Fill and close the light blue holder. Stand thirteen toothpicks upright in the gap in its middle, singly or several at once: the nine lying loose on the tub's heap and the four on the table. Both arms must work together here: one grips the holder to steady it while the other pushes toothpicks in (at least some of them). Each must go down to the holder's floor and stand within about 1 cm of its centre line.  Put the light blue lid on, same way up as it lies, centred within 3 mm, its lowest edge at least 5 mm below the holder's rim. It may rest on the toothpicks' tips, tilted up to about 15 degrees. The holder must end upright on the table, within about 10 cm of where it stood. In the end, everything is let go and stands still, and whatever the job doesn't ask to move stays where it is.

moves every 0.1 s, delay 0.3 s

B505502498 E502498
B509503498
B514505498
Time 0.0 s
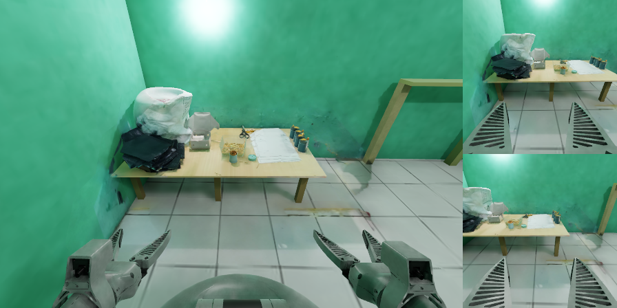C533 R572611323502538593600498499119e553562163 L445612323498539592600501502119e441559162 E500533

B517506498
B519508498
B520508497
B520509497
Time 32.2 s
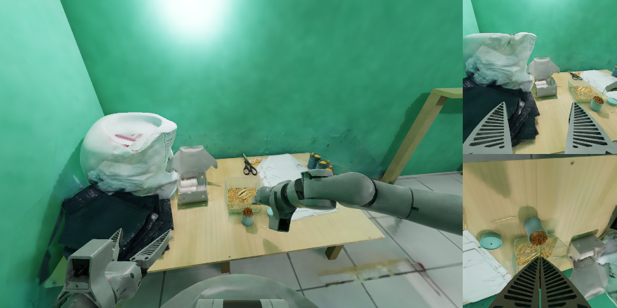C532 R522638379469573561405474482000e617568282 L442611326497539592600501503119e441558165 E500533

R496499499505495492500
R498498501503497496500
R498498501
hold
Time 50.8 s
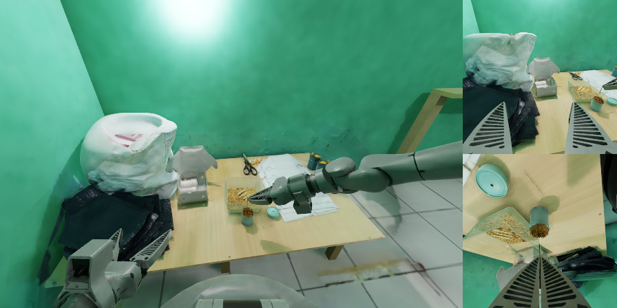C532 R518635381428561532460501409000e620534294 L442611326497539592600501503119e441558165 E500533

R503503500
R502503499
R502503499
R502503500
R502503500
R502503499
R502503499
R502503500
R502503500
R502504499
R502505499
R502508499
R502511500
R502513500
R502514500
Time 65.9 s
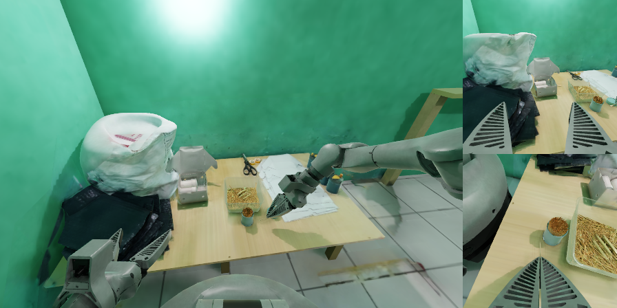C532 R538655375446584495467485593000e602549308 L442611326497539592600501503119e441558165 E500533

R495488500510491502500
R495489499510491502500
R495489499511491502500
R495489499511491502500
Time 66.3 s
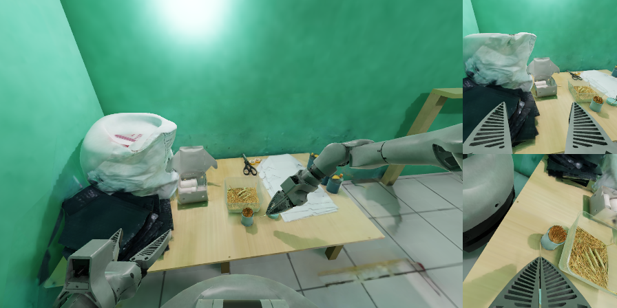C532 R537651375445583500456470585000e606544307 L442611326497539592600501503119e441558165 E500533

R494489500510491501500
R494490499510491501500
R494490499511491501500e509497493
R495491498511491501500e509498492
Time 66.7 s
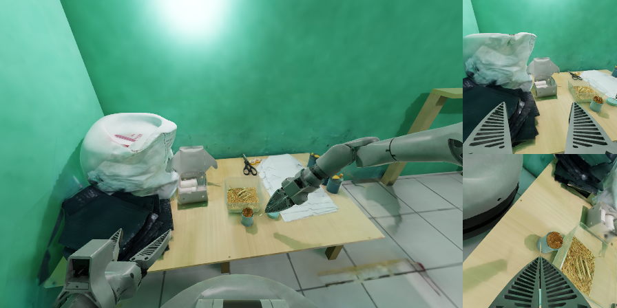C532 R536647376443582506447457573000e609540305 L442611326497539592600501503119e441558165 E500533

R494492500511492501500
R494492500510492501500
R493491501511492500500
R493491500511492500500
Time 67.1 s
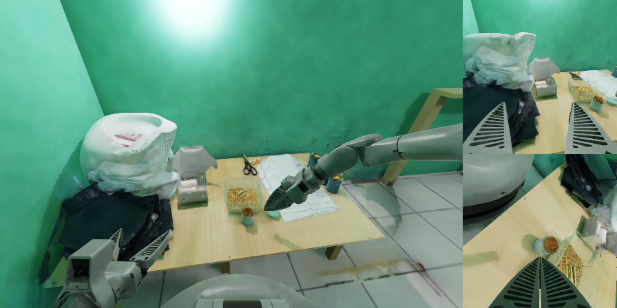C532 R534645376441580511439447558000e612538303 L442611326497539592600501503119e441558165 E500533

R493490501511492500500
R494491502511492500500
R492491502511492500500
R493493502512492500500
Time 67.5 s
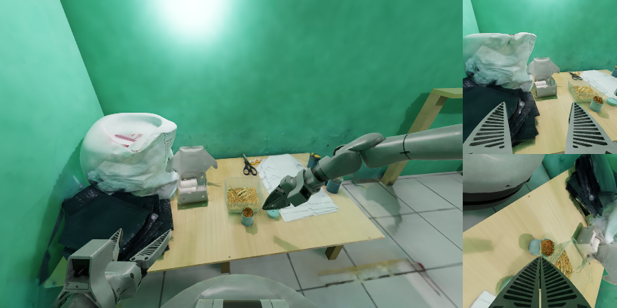C532 R533643376440578516433440544000e614536301 L442611326497539592600501503119e441558165 E500533

R493493502512492499500
R493493501511492499500
R492492501511492499500
R493493501512492499500e507504491
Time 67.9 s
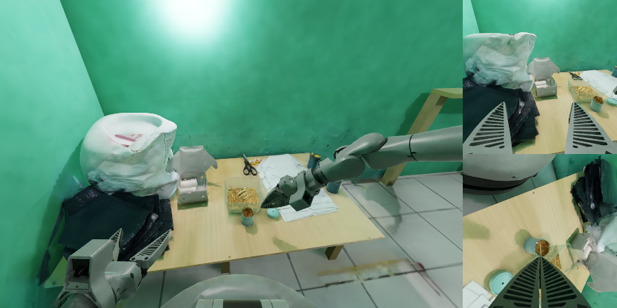C532 R531641377438576522428435524000e617535298 L442611326497539592600501503119e441558165 E500533

R492493501512492499500e507505491
R494498498510493499500
R493498499511493498500
R493496500511493498500
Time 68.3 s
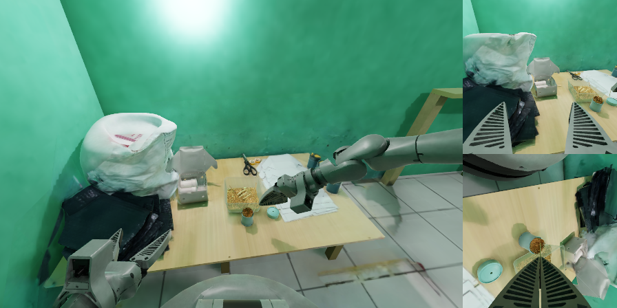C532 R529639378437573527425434504000e619535296 L442611326497539592600501503119e441558165 E500533

R493496499511493498500
R494497499511493498500
R493497499511493498500
R494498499511493497500
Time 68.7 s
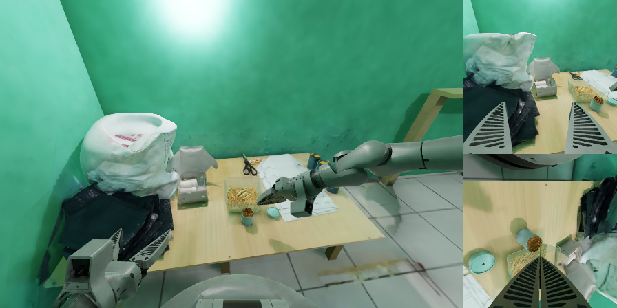C532 R527638379437570532423437486000e621536293 L442611326497539592600501503119e441558165 E500533

R494498499511493497500
R494498499511493497500
R494499498511493497500
R494500497511493497500e504508492
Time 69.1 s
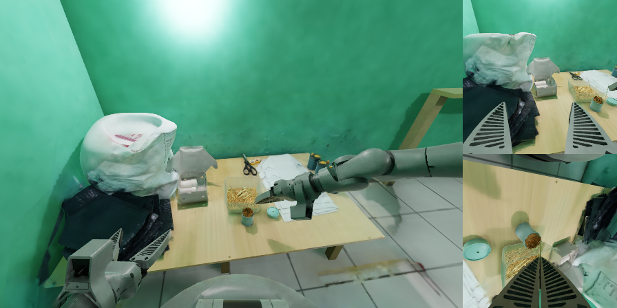C532 R525637379436567537423444469000e623536291 L442611326497539592600501503119e441558165 E500533

R494500497511493497500e503509492
R495501498511494497500
R495501498511494496500
R495502497511494496500
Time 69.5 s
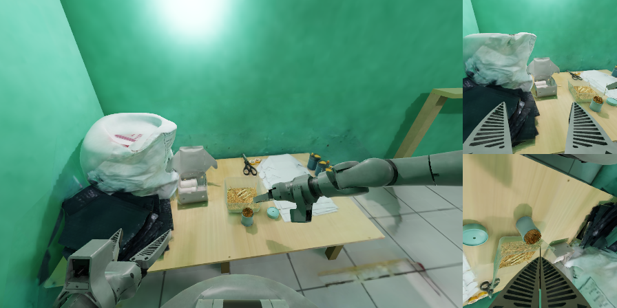C532 R523636380435564542424455453000e624538288 L442611326497539592600501503119e441558165 E500533

R495502498511494496500
R496502498510494495500
R496502497510494495500
R495502498511494495500
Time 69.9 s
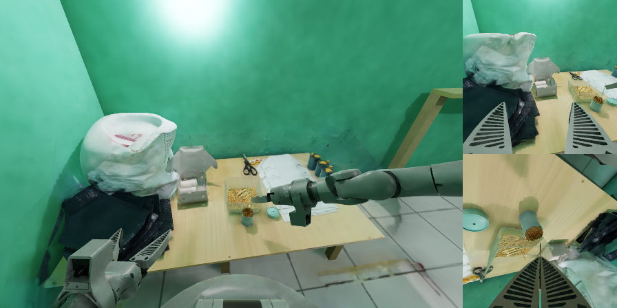C532 R522636381435560547427468440000e625539287 L442611326497539592600501503119e441558165 E500533

R495502497511494495500
R495502497511494495500
R495502497509495496500
R496503497508495497500
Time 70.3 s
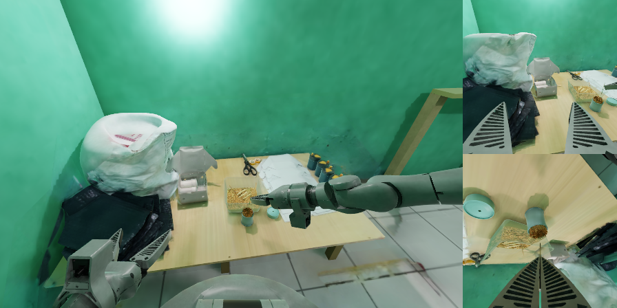C532 R521636382436557551430484430000e625540286 L442611326497539592600501503119e441558165 E500533

R497503497506496497500e500507496
R498503498504498498500
R499503497
R499501497
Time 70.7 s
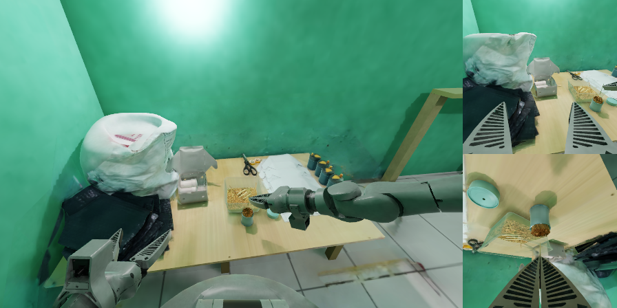C532 R520636382435554554435498424000e625542285 L442611326497539592600501503119e441558165 E500533

R498500498
R498500498
R498500498
R498500499
